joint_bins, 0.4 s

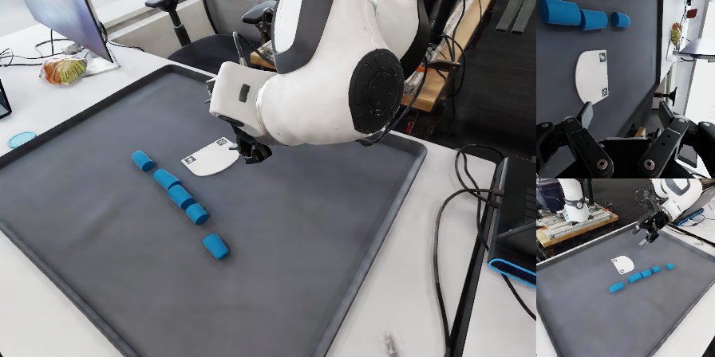R joints 22 41 -2 -94 -43 93 54, 563 19 132, -21 -82 -54, -12 -52 84, 87. Camera 878 362 461, -54 -42 -72, -57 82 -6

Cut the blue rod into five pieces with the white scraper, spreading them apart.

128 128 128 128 128 128 128 255
